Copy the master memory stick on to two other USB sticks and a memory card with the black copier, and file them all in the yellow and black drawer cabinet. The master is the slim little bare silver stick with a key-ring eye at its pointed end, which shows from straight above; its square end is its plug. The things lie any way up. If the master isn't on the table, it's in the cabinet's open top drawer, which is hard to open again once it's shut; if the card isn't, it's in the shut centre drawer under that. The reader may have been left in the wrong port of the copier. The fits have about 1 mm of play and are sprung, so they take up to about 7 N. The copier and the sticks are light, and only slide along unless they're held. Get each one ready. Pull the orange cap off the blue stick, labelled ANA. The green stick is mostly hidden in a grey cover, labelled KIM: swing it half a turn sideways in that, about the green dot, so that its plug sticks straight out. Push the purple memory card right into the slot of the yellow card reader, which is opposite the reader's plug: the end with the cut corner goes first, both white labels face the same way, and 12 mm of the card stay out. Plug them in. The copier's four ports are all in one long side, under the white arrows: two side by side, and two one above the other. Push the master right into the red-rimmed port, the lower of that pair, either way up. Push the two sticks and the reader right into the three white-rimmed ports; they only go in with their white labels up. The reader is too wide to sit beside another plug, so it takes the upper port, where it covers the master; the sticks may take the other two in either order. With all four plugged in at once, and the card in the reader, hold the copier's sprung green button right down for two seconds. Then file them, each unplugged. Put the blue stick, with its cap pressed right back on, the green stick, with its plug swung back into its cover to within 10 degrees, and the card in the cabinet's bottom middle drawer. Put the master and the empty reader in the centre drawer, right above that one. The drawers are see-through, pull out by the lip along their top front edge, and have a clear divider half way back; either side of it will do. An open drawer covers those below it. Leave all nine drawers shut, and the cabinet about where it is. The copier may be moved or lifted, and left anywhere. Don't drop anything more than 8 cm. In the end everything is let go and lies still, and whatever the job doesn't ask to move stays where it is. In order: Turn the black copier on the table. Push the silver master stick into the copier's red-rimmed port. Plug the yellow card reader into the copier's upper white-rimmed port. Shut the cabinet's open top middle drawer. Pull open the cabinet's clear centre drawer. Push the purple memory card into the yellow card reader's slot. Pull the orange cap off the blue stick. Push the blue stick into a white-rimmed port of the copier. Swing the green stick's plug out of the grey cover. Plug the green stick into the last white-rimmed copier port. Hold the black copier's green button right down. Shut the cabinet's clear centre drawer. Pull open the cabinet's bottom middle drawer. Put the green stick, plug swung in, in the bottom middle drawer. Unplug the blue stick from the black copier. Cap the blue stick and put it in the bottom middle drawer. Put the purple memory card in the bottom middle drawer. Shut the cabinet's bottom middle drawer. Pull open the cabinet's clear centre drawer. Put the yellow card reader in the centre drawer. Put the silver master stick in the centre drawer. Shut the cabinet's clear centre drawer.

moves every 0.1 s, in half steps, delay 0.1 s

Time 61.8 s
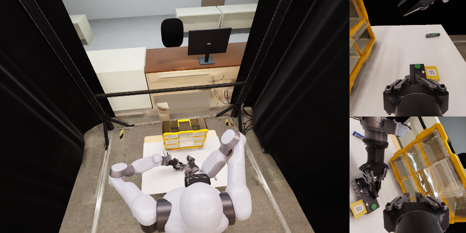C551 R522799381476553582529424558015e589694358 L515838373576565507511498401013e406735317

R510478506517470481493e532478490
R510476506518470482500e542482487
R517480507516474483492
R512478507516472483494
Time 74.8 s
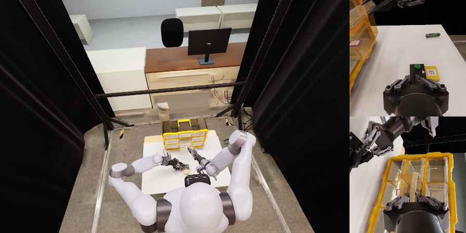C551 R522800396446535576481406529016e600692355 L515838373576565507511498401013e406735316

R503500488
R500500494
R502500496e488498504
R502500496e488498504
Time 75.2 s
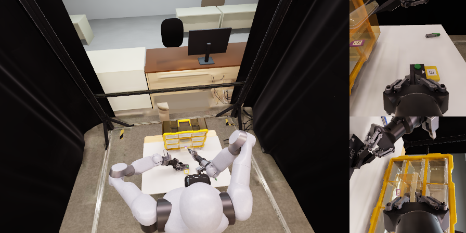C551 R523800395446535576481406529016e599692355 L515838373576565507511498401013e406735316

hold
hold
hold
hold
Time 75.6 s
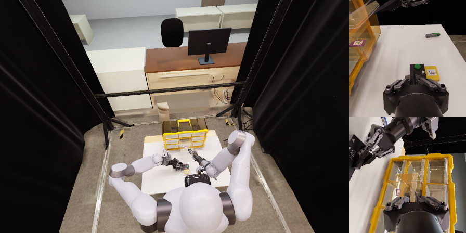C551 R523800395446535576481406529016e598692355 L515838373576565507511498401013e406735316

hold
R500500500500500500515
R500500500500500500515
R500500500500500500512
hold
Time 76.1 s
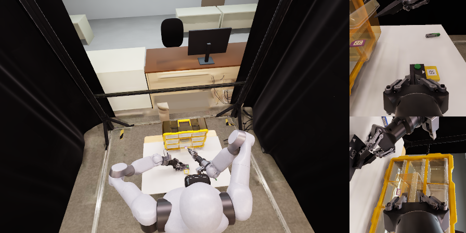C551 R523801395446535576481406530029e598692355 L515838373576565507511498401013e406735316

hold
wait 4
R503500471
R507500442
R508508445
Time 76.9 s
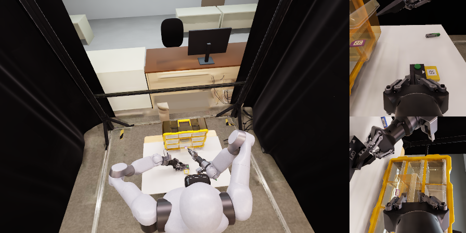C551 R523799392445534577481406528030e599692355 L515838373576565507511498401013e406735316

R503494471490510504500
R502476490484522508500
R494464500479526513500e510472491
R492464508479526515500e503466493
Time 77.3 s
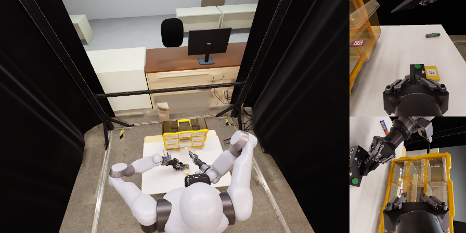C551 R525797387455541579490409541030e602692354 L515838373576565507511498401013e406735316

R488470512481526514500
R490480513479528515500
R490486513479528515500
R491486516479528515500e494482498
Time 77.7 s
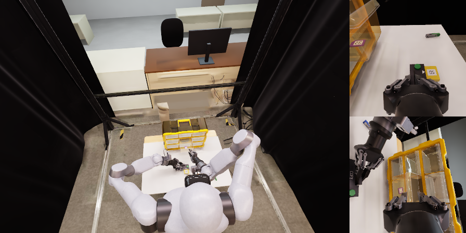C551 R524794389467549580508417555030e604688353 L515838373576565507511498401013e406735316

R492490514479528515500e487478499
R489486517481528514500
R490490518479528513500
R490492520479528515500
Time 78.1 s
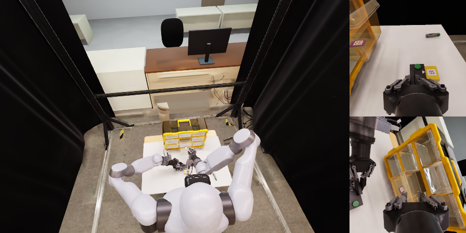C551 R523793391479560577528429564030e603686352 L515838373576565507511498401013e406735316

R495492522480530516500
R495492522481530514500e492486499
R494496519479528515500e489484500
R490492524481528514500
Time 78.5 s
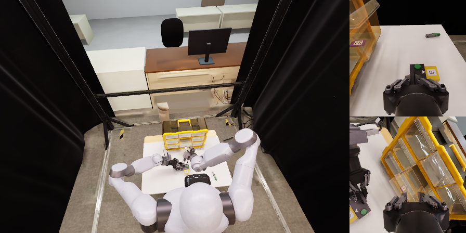C551 R523793393487570571547441566030e604685352 L515838373576565507511498401013e406735316

R494494524481530514500
R493494523479530513500
R493498521479530515505
R493496523479530515505
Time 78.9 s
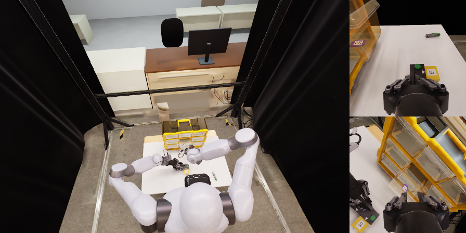C551 R522793397495580560567459561031e603684352 L515838373576565507511498401013e406735316

R496500520479530515500
R495496522479530513500
R498500521479530513500e493494501
R494498524479530513500e493496501
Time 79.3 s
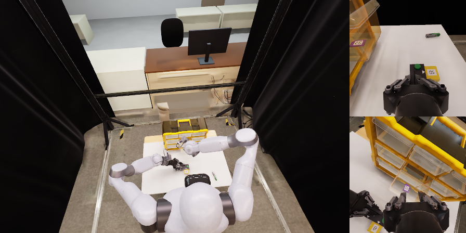C551 R521793398498589546583476551034e603685352 L515838373576565507511498401013e406735316

R496496524479530513500
R494496524479530515500
R498500521479530513500
R498500521479530513500
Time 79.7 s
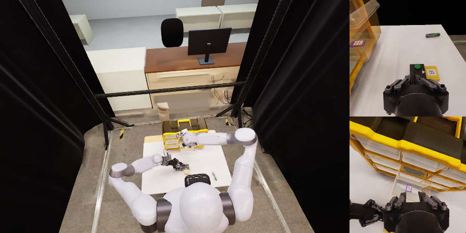C551 R521793401498594533592489536034e602685353 L515838373576565507511498401013e406735316

R497516518480524511500e502546510
R499528517480520507500e502560512
R500550506480512502500
R500552506487504501500
